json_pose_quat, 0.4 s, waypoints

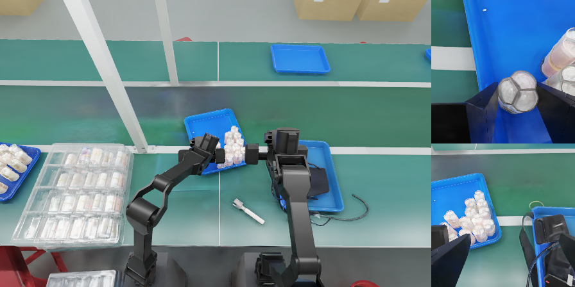R 349 -214 278, 76 -1 -65, -1 -100 0, 86. L 453 25 63, 64 3 -77, 5 -100 0, 29. Camera -83 -22 950, 56 -1 -83, 0 -100 1
{"right": {"position": [0.349, -0.214, 0.278], "rotation": [0.004, 0.907, -0.006, 0.421], "gripper": 0.086}, "left": {"position": [0.453, 0.025, 0.063], "rotation": [0.007, -0.940, -0.025, -0.341], "gripper": 0.029}}

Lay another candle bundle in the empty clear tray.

{"left": {"position": [0.453, 0.038, 0.128], "rotation": [-0.009, -0.940, -0.066, -0.335], "gripper": 0.000}}
